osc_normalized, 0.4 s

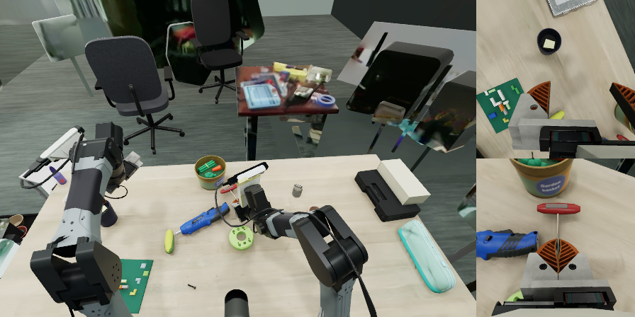R 458 -33 45, 70 35 -61, 45 -89 1, 4. L 414 353 241, 33 33 -88, 85 -51 13, 107. Camera -69 -7 831, 70 -3 -71, -6 -100 -1

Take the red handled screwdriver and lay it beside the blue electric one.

[0.002, 0.003, -0.006, -0.006, -0.003, -0.001, 1.00, 0.000, 0.000, 0.000, 0.000, 0.000, 0.000, -1.00]
